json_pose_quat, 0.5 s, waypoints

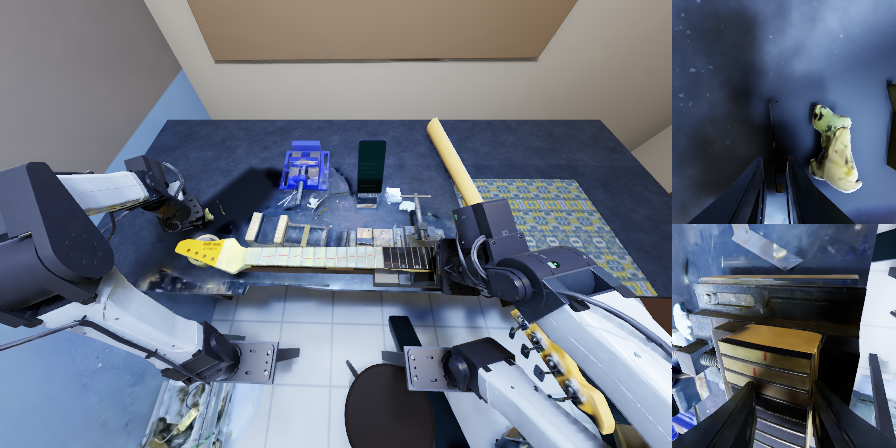R 202 -218 109, 39 -1 -92, -92 0 -39, 37. L 350 444 20, 26 17 -95, 56 -83 0, 17. Camera 35 0 570, 49 3 -87, 3 -100 -2
{"right": {"position": [0.202, -0.218, 0.109], "rotation": [0.138, -0.691, 0.694, -0.147], "gripper": 0.037}, "left": {"position": [0.350, 0.444, 0.020], "rotation": [0.044, -0.945, -0.287, -0.149], "gripper": 0.017}}

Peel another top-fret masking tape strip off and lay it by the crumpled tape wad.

{"right": {"position": [0.207, -0.215, 0.135], "rotation": [0.153, -0.691, 0.691, -0.149], "gripper": 0.038}, "left": {"position": [0.349, 0.432, 0.077], "rotation": [0.030, -0.953, -0.211, -0.215], "gripper": 0.021}}
